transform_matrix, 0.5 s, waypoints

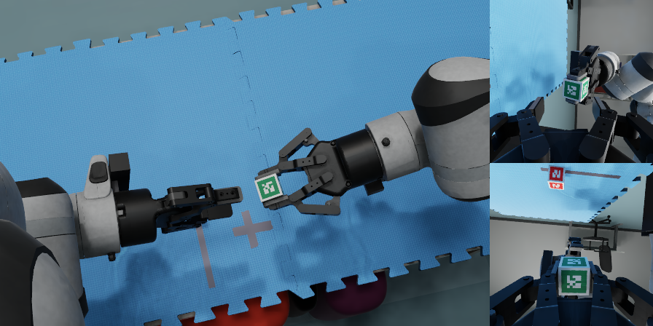R 375 -26 197, -7 97 -22, -99 -9 -7, 30. L 367 43 201, 0 -97 -23, 1 -23 97, 60. Camera 169 61 925, 33 -7 -94, -22 -98 0
right matrix: 0.088 -0.994 -0.068 0.375 -0.216 -0.086 0.973 -0.026 -0.972 -0.070 -0.222 0.197; gripper: 0.030
left matrix: 1.000 0.012 0.003 0.367 0.006 -0.234 -0.972 0.043 -0.011 0.972 -0.234 0.201; gripper: 0.060

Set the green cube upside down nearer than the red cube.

right matrix: 0.004 -1.000 -0.003 0.370 0.004 -0.003 1.000 -0.016 -1.000 -0.004 0.003 0.209; gripper: 0.000
left matrix: 1.000 0.007 0.004 0.370 0.004 0.002 -1.000 0.036 -0.007 1.000 0.002 0.209
